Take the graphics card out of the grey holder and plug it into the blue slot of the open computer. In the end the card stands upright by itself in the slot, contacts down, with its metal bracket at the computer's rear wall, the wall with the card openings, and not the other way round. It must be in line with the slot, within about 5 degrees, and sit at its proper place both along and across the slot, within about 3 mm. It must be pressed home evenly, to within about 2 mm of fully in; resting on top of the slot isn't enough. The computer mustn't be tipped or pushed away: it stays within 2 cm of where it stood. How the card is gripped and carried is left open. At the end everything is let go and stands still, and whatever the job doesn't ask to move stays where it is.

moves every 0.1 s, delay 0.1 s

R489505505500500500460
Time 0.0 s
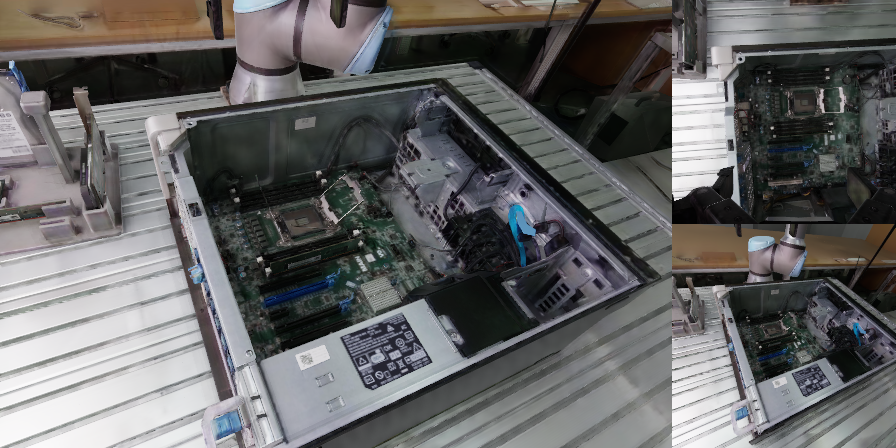C548 R496538330502600507593496538090

R478510510500500500460
R459519518500500501460
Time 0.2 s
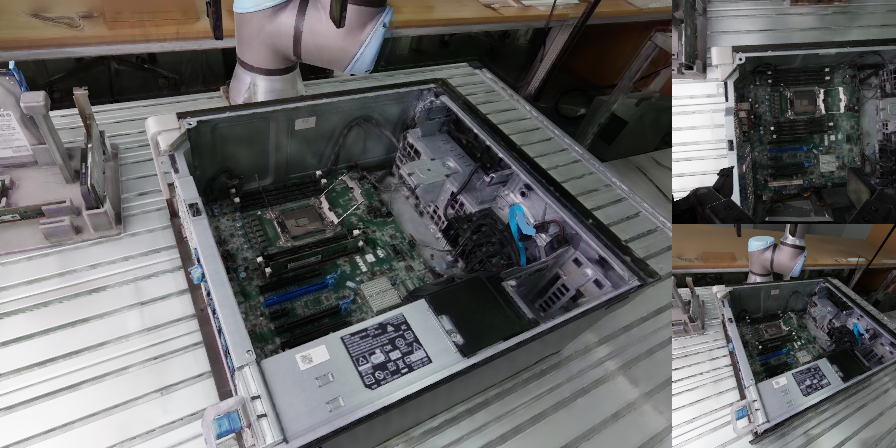C548 R496538330502600507593496537090

R445525524
R429533531499501501460
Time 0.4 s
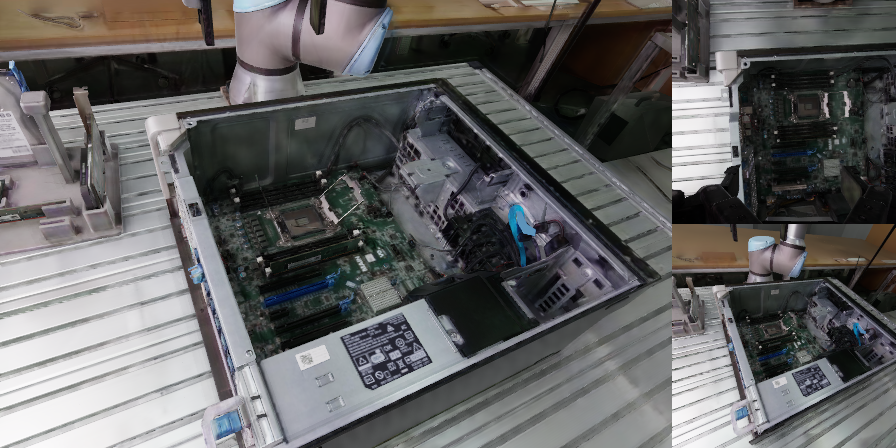C548 R490541332501600507593496537068

R419538535499501501472
R412541539499501502487
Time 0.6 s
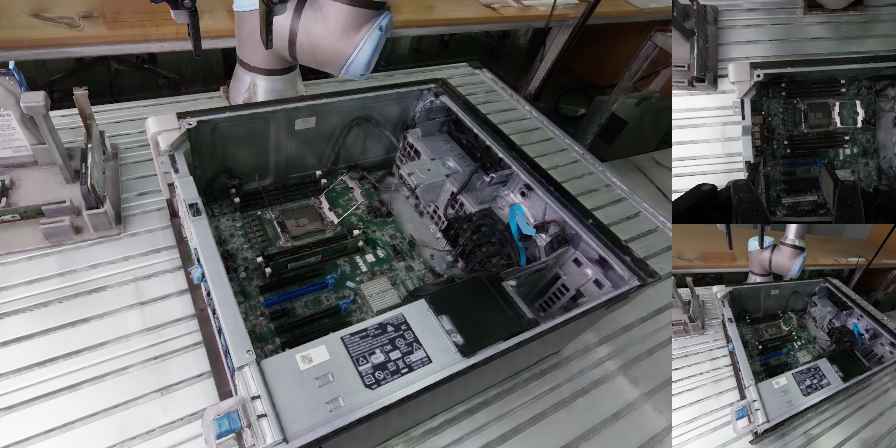C548 R483544335501600507593496537051

R408543541499501502490
R406545542499501502494
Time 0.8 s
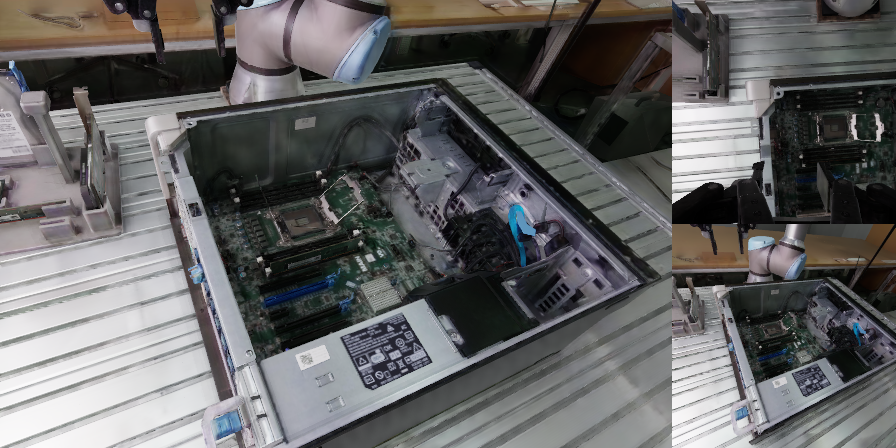C548 R470550340500600506593497537041

R406546543
R408549542499501502500
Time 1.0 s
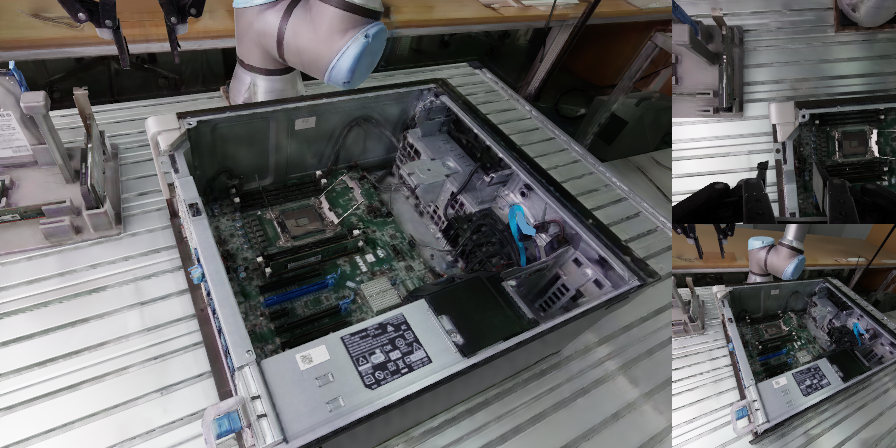C548 R462554344500600506593498537040

R410551542
R419551538
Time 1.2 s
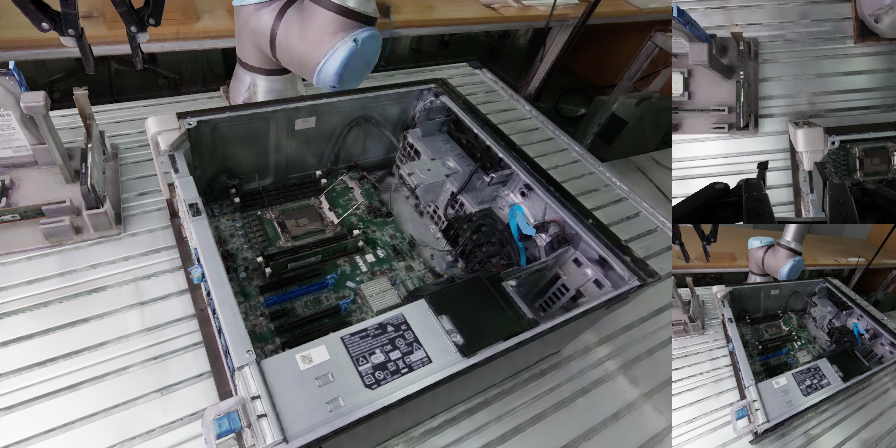C548 R450560349499600506593498536040

R428550534
R442544527
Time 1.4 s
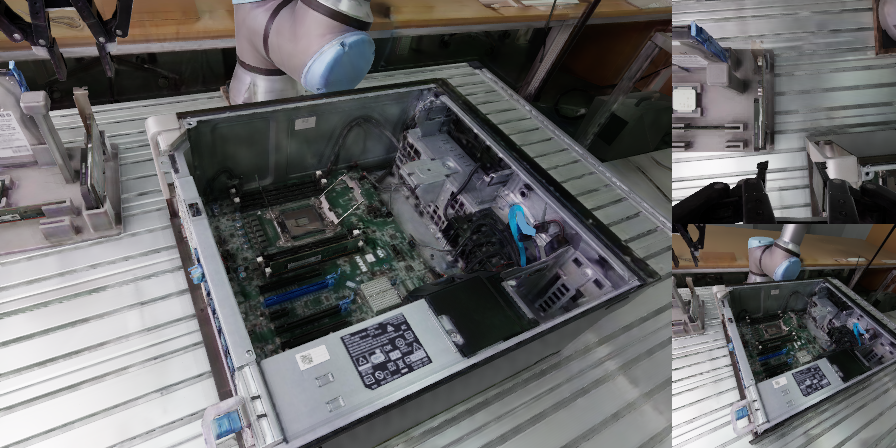C548 R438568354499600505593499536040

R455538522
R470526515
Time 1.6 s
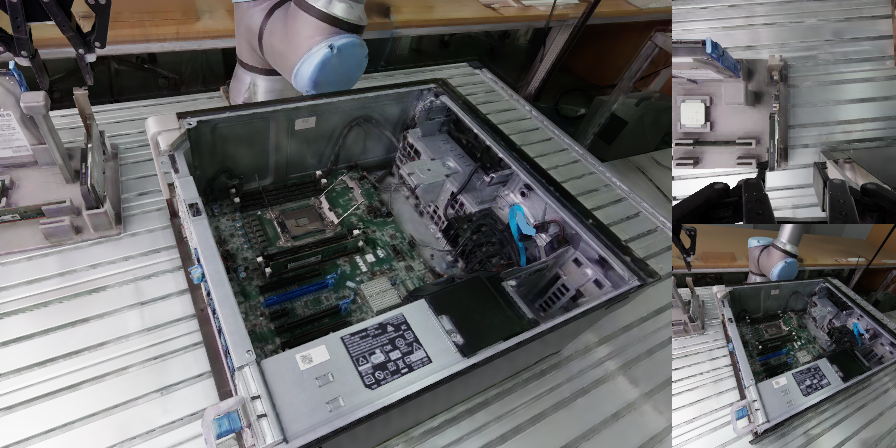C548 R431573357499600505593499536040

R482517509
R490509505
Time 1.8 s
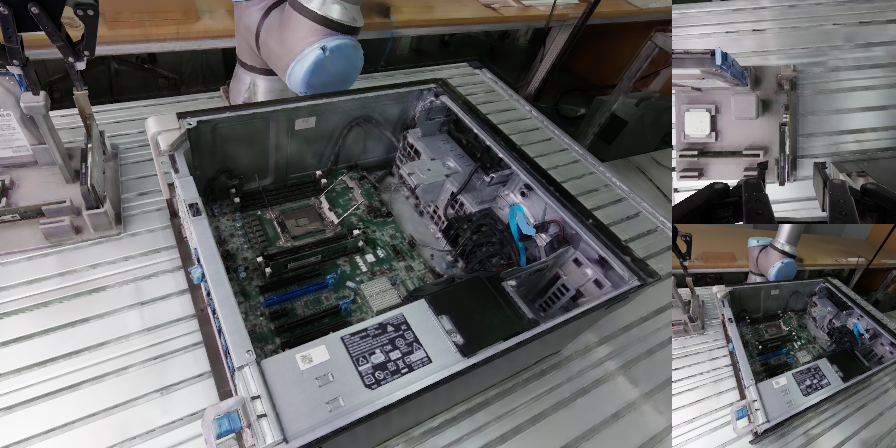C548 R428575359499600505593499536040

R495505502
R497502501
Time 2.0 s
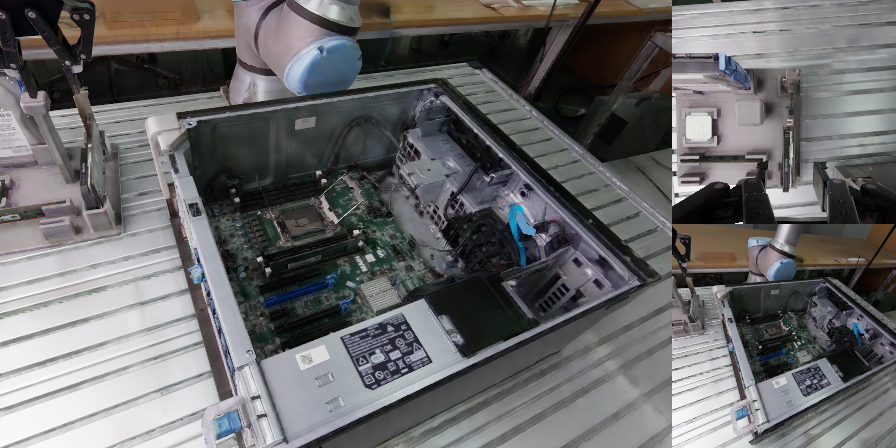C548 R427577359499600505593499536040

hold
hold
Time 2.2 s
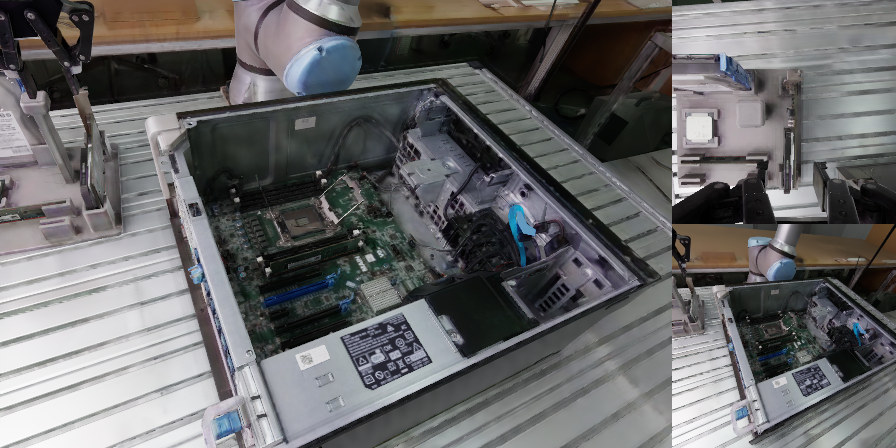C548 R427577359499600505593500536040

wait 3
R502508501
R503516502
R504529502
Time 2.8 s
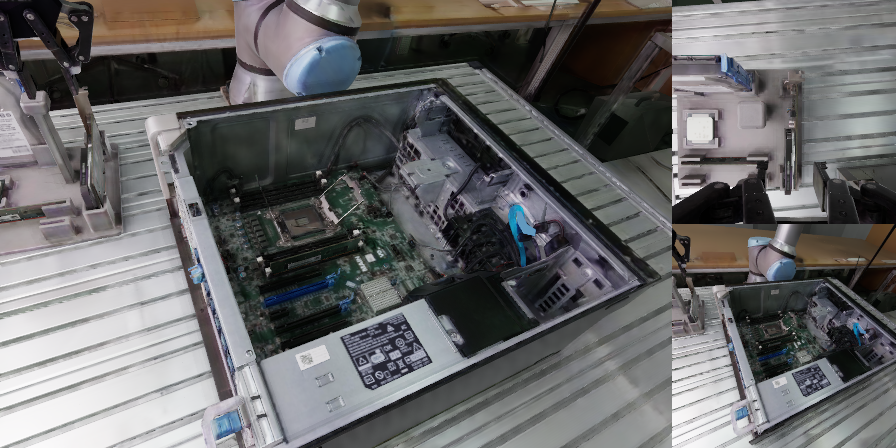C548 R426578360498600505593500536040

R505539502
R504549502
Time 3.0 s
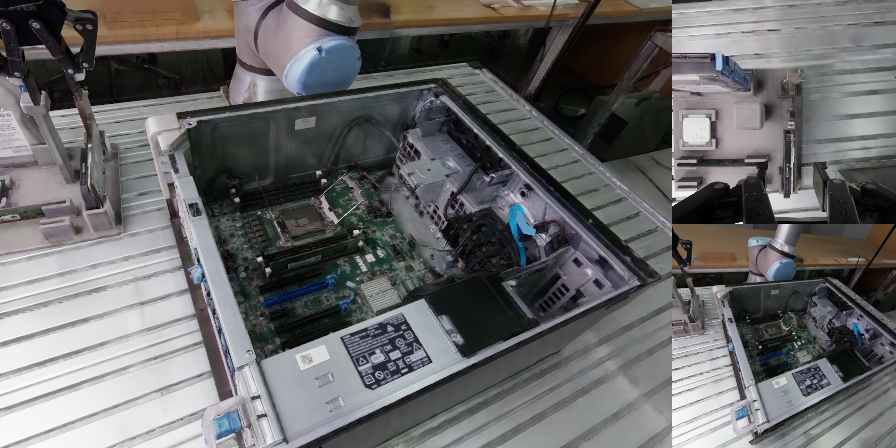C548 R427582360498600505593500536040

R503557501
R503559501
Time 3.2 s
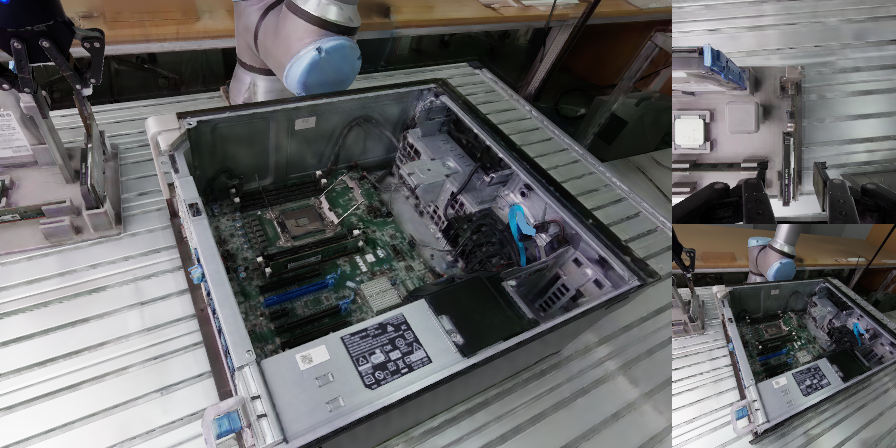C548 R427586360498600505593500536040

R502560500
R502554500
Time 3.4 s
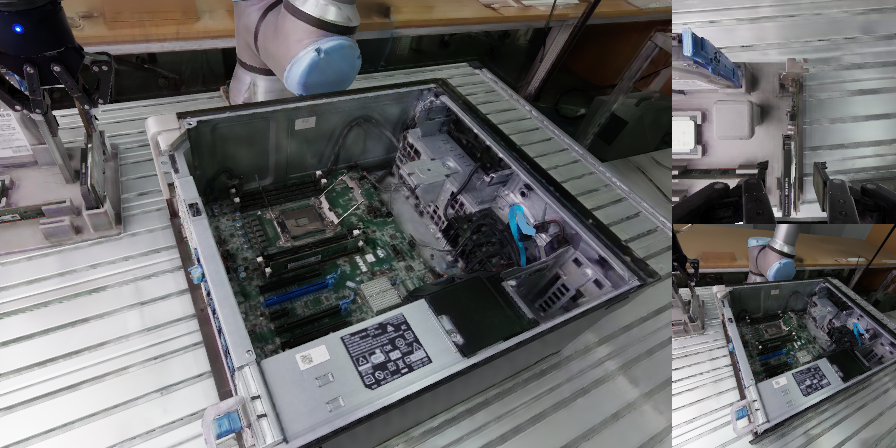C548 R427595360498600505593500536040

R501548500
R501538500
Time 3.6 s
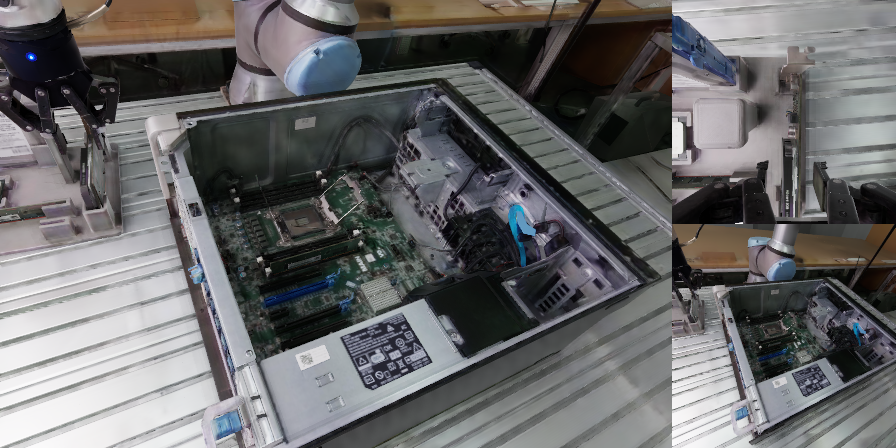C548 R427600360498600505593500536040

R501531500
R501520500
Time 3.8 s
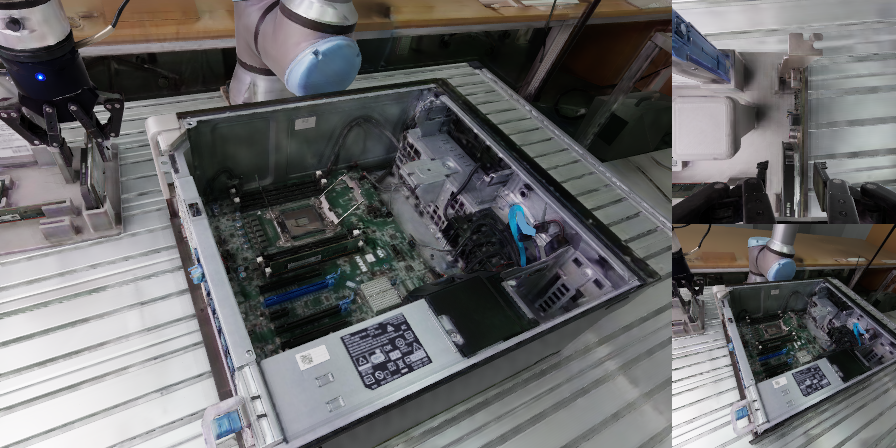C548 R427605360498600505593500536040

R501513500
R501507500
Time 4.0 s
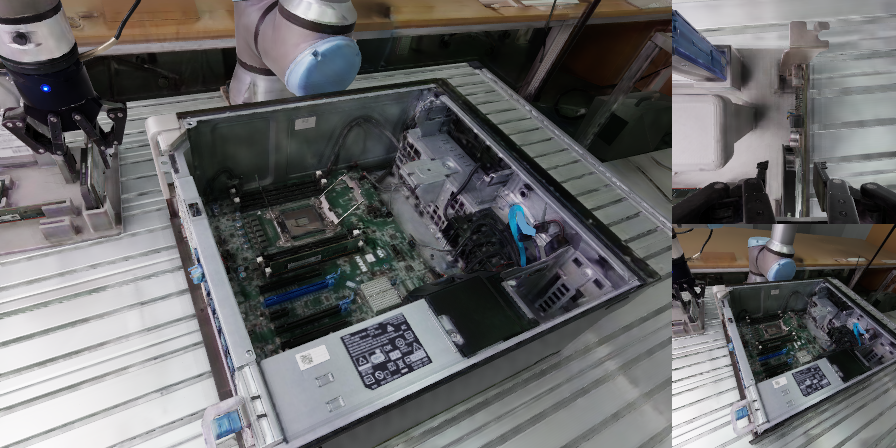C548 R427608360498600505593500536040

R501503500
hold
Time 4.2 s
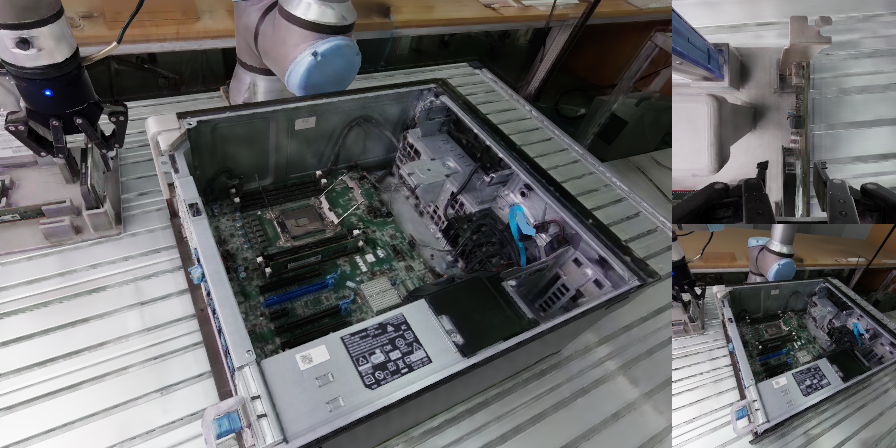C548 R427609360498600505593500536040

hold
hold
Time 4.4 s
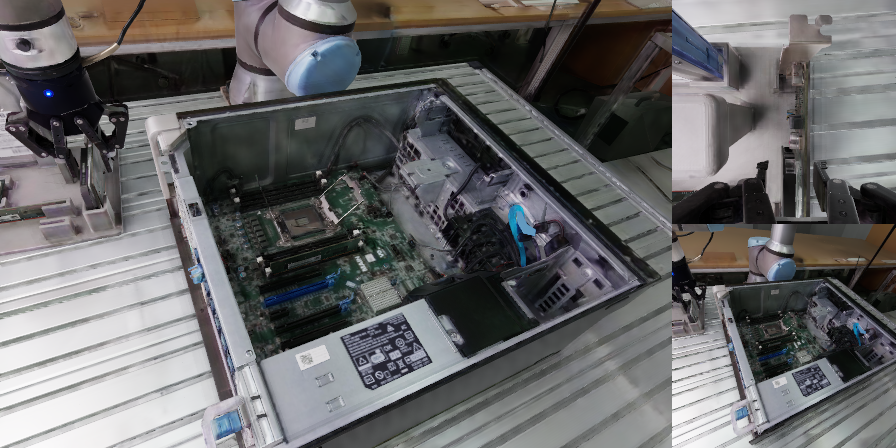C548 R428609361498600505593500536040

R500500499500499500460
R500500499500499501460
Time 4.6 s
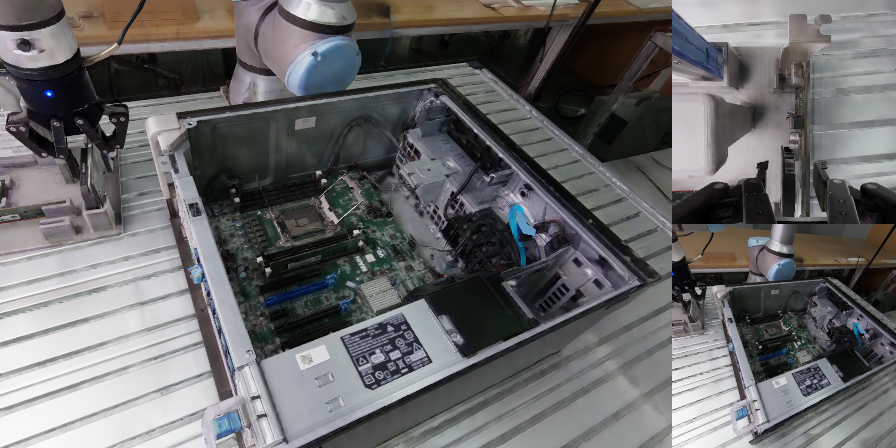C548 R428609360498600505593500536040

R500500499500499501460
hold
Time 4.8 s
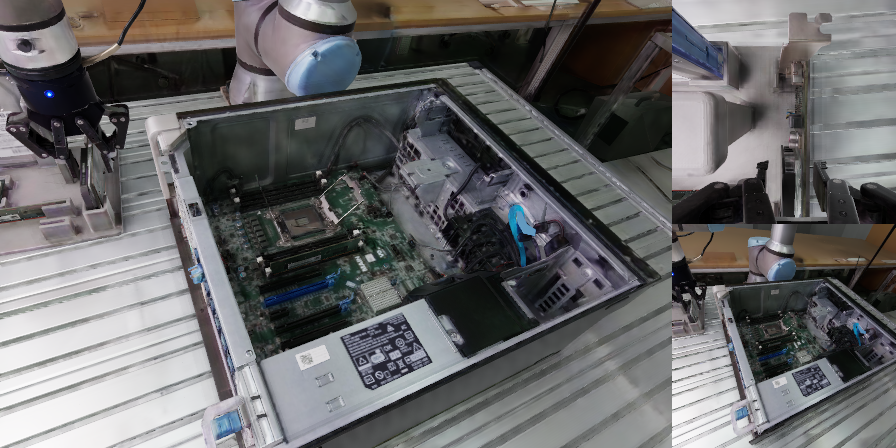C548 R428609360498600505593500536033

R500500500500500500467
R500500500500500500482
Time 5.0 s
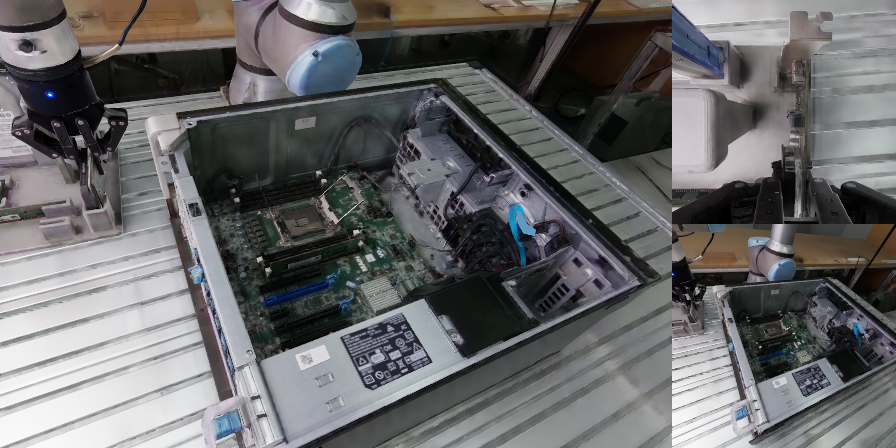C548 R428609360498600505593500537017

R500500501500500500484
R500500501500500500484
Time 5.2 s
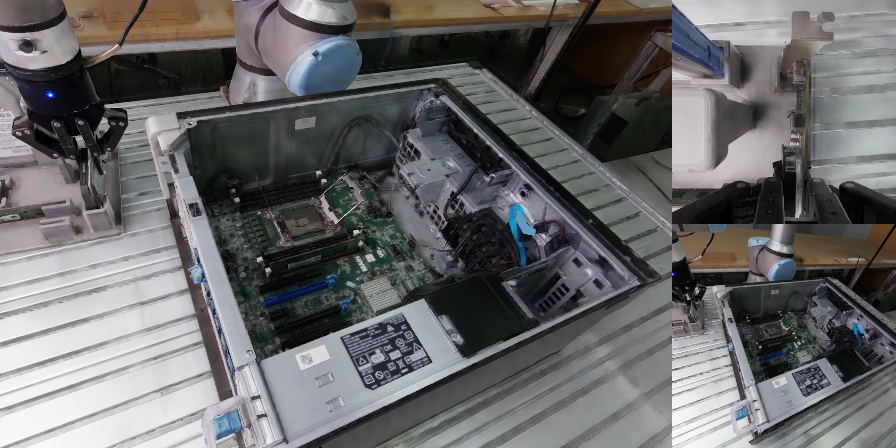C548 R428609361498600505593500537016

R500500501500500500484
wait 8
R500493499
R500485499
R500472499
R499459499
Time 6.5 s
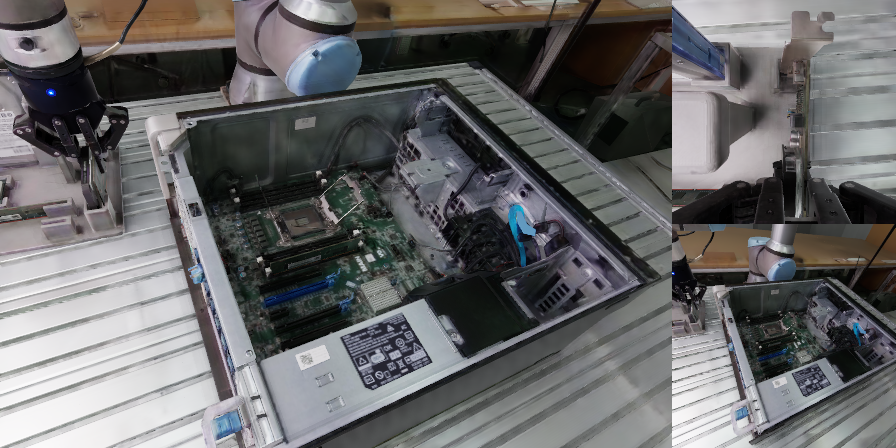C548 R428608361498600506593500537016

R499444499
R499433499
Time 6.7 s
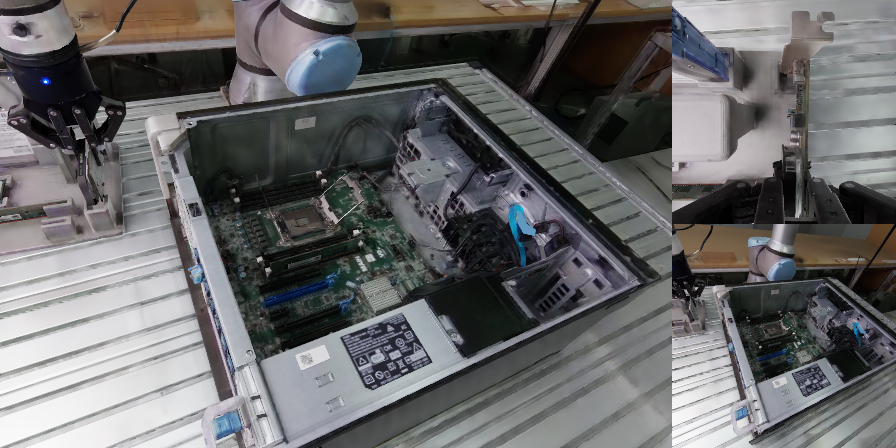C548 R428604361498600506593500537016

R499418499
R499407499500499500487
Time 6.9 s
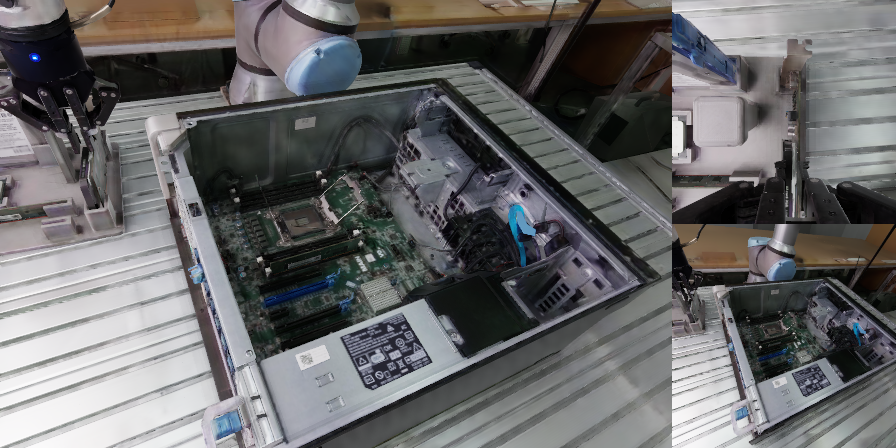C548 R428594360498600506593500537006

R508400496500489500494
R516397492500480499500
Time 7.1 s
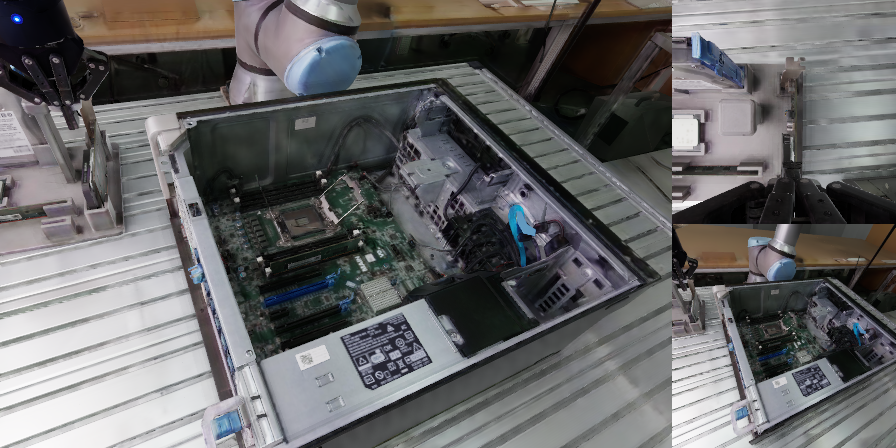C548 R428583360498600506593500537000

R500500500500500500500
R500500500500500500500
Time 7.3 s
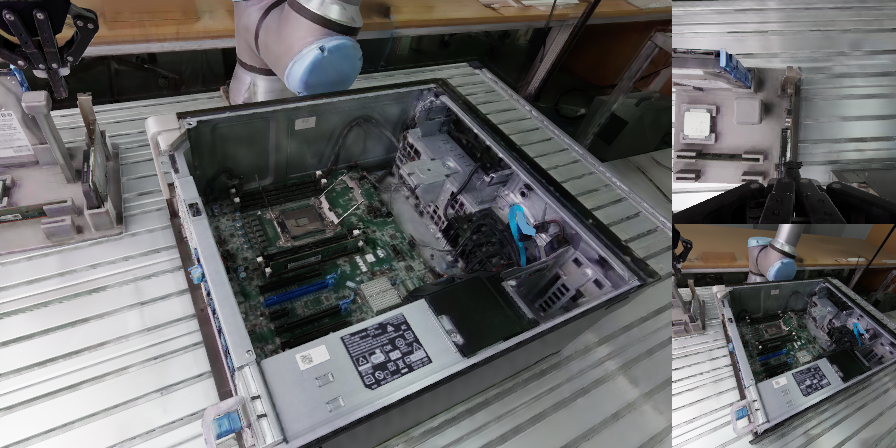C548 R429575360498600506591499542000

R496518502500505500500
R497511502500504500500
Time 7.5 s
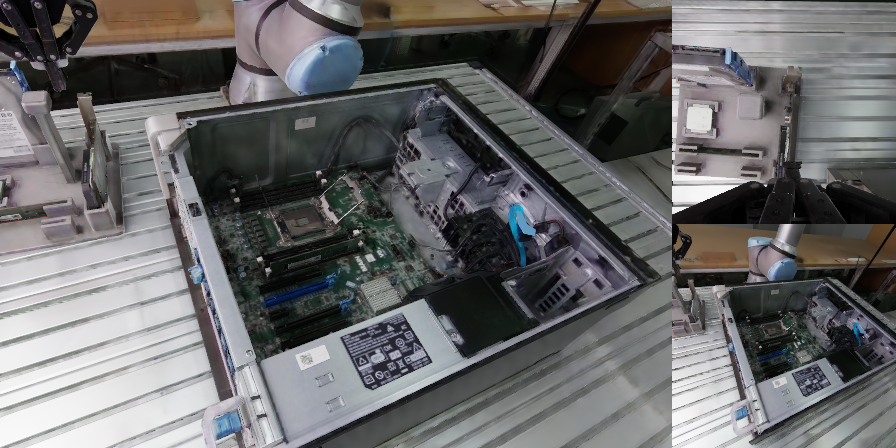C548 R429576360498600506591499542000

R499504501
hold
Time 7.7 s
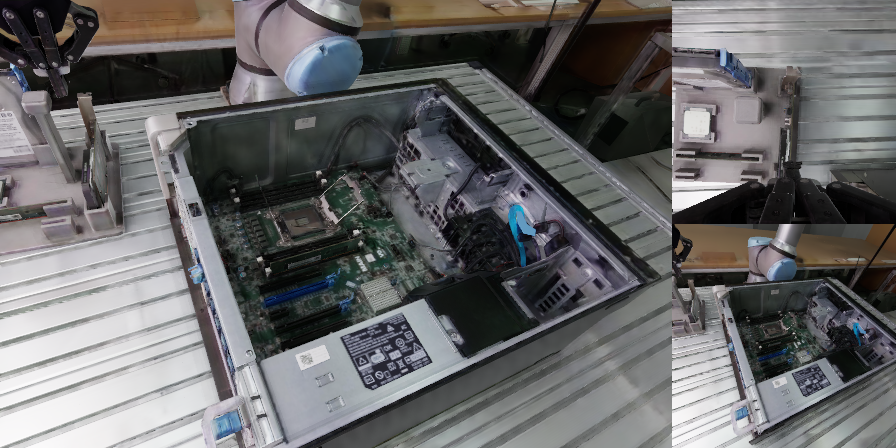C548 R428577360498600506591499541000

hold
hold
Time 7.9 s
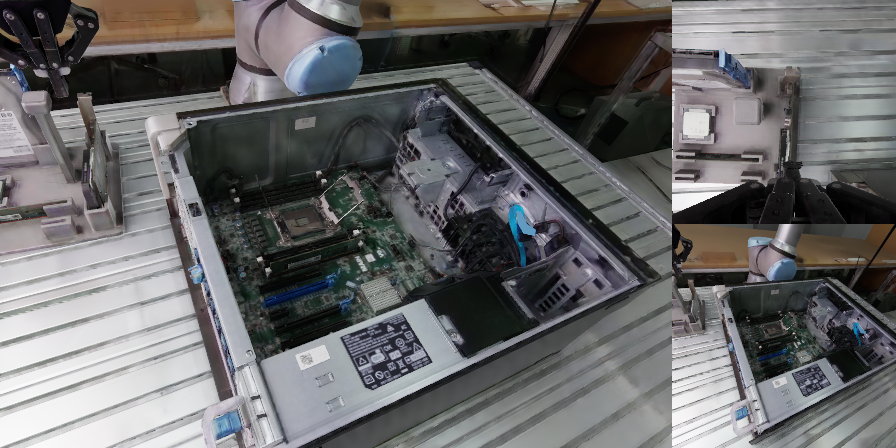C548 R428577360498600506592499540000

hold
R499505500499500500540
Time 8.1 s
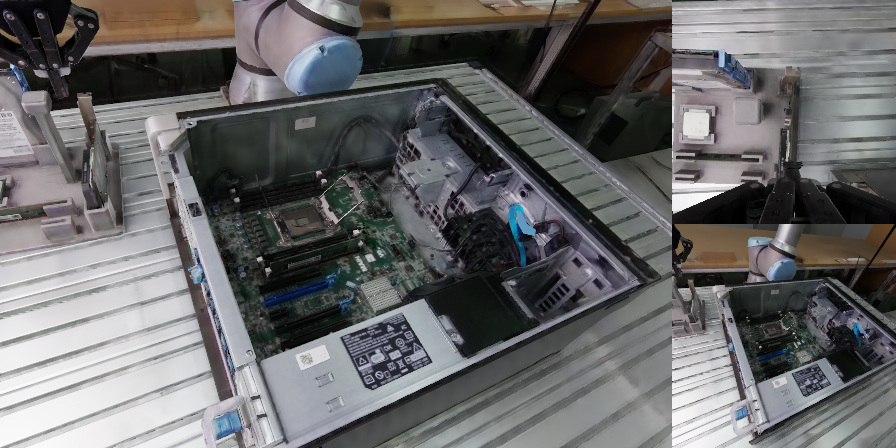C548 R428577360498600506592499540000

R499510500499500500540
R499519501498501499540
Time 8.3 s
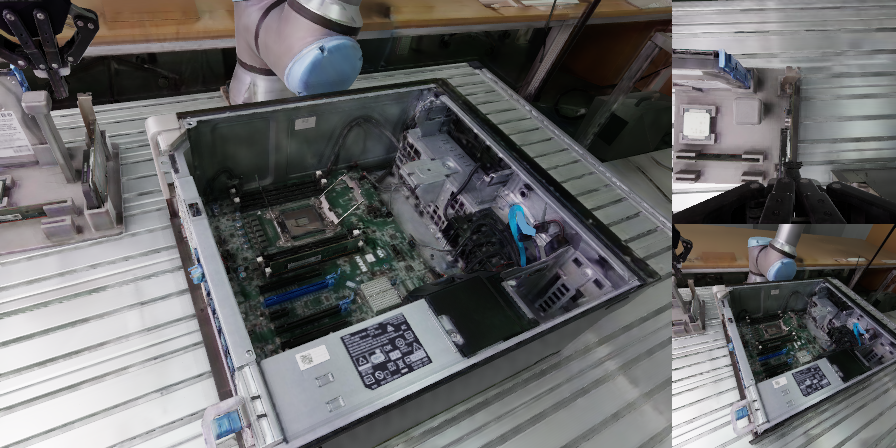C548 R428578360498600505592500540000

R499526501496501499540
R499535501494502498532
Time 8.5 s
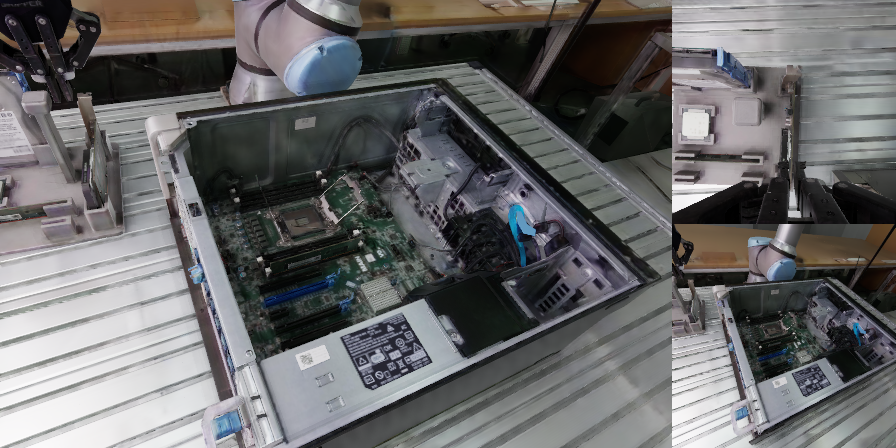C548 R428579360498600505592500540015

R499543501493503498517
R499551501493503498500
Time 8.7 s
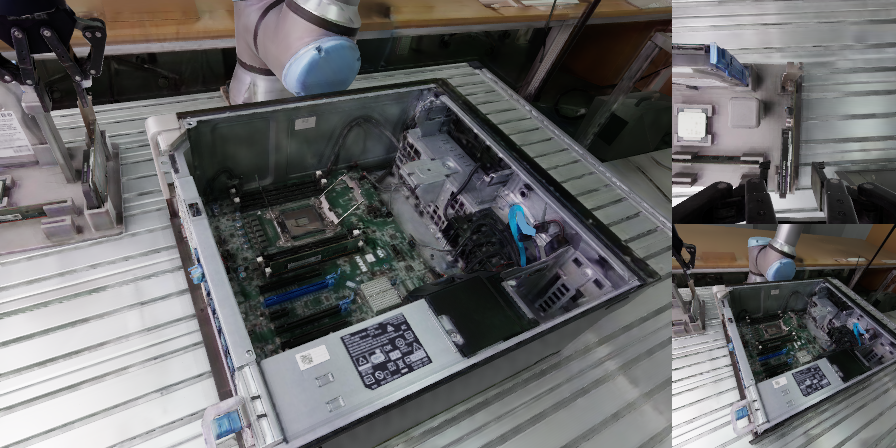C548 R428583360499600503592500539038

R500556500493503498500
R500557500495502499500
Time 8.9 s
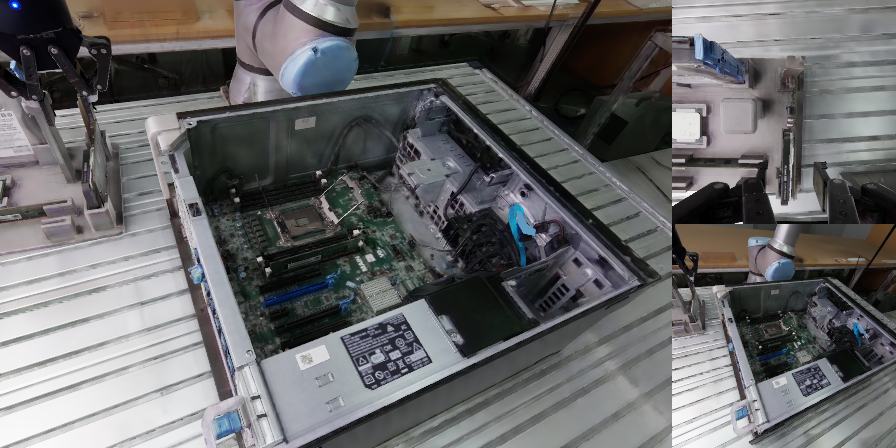C548 R428589360500600500593500538040

R501555500497501499500
R501549500
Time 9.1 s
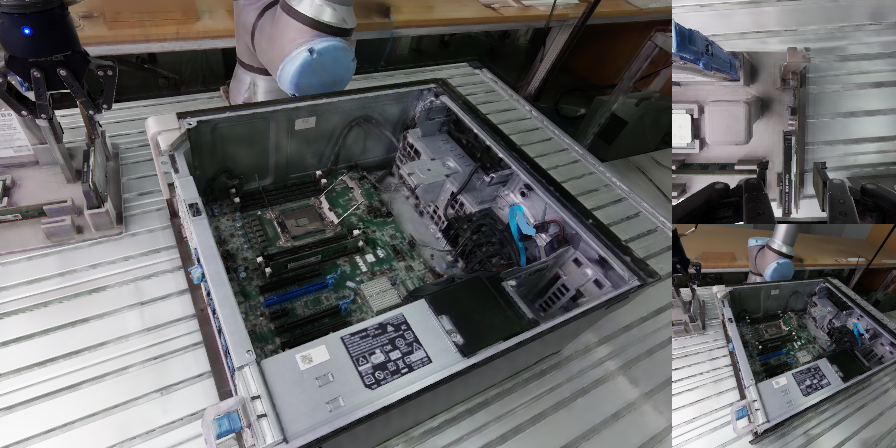C548 R428598360501600497593501536040

R501544500
R501535500
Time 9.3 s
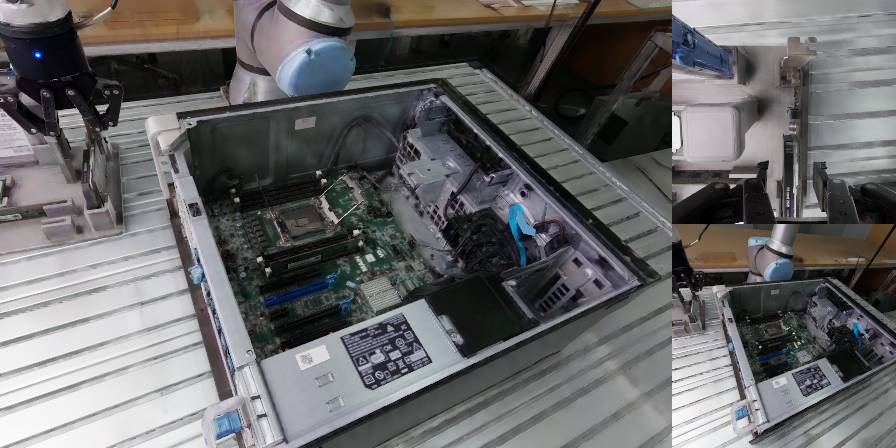C548 R428603360501600496593501536040

R500528500
R500519500
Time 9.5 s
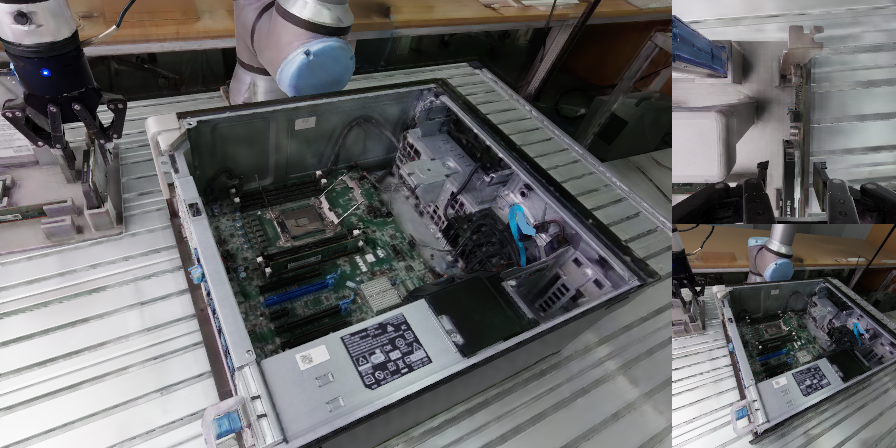C548 R428608360501600496593501536040

R500512500
R500506500
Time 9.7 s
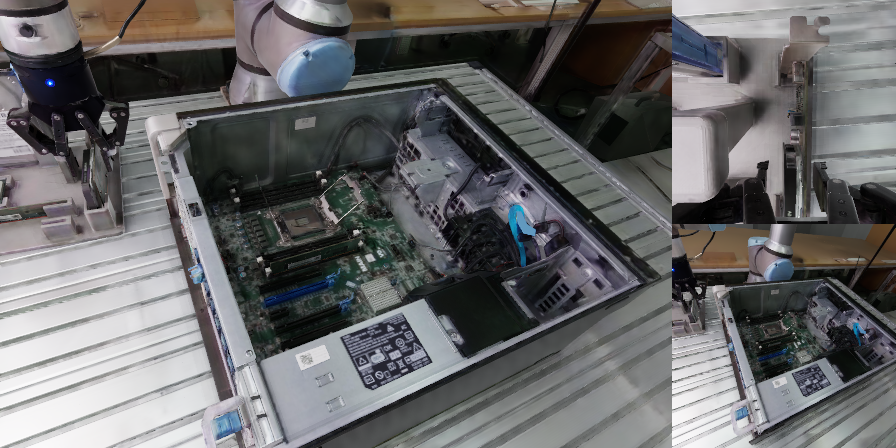C548 R428610360501600496593501536040

R500503500
hold
